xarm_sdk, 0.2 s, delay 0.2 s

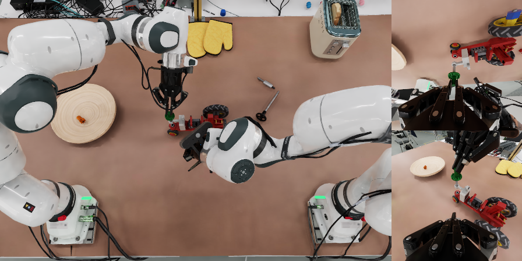R 204 45 148, 48 41 -78, 66 -75 2, 0. L 314 124 209, -63 12 -77, -20 -98 1, 14. Camera -84 15 1045, 36 1 -93, -1 -100 -1
right.set_servo_cartesian([204.3, 45.3, 147.9, 178.4, -39.0, 42.7])
right.set_gripper_position(0)
left.set_servo_cartesian([313.6, 124.0, 209.3, 179.4, 39.6, -11.8])
left.set_gripper_position(130)

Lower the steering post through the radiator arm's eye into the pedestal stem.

right.set_servo_cartesian([204.2, 45.2, 148.0, 178.4, -39.1, 42.6])
left.set_servo_cartesian([314.7, 123.1, 183.1, 179.3, 39.9, -11.9])
left.set_gripper_position(0)
